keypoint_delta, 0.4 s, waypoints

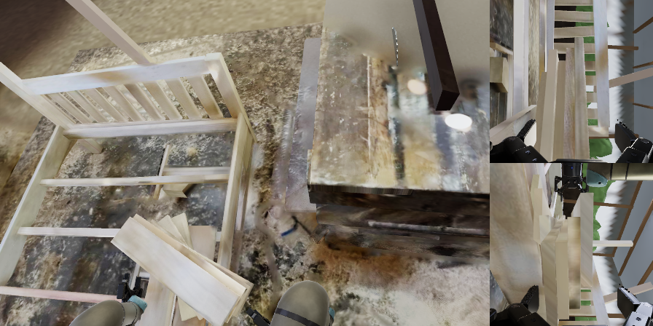R -292 1309 239, -74 -5 67, -2 -100 -9, 87. L -815 1304 404, 4 -9 100, -2 -100 -9, 87. Camera 861, -19 80 57, 97 23 0

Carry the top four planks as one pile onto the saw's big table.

R461508539502501501499501499 L504512560502498498504498500
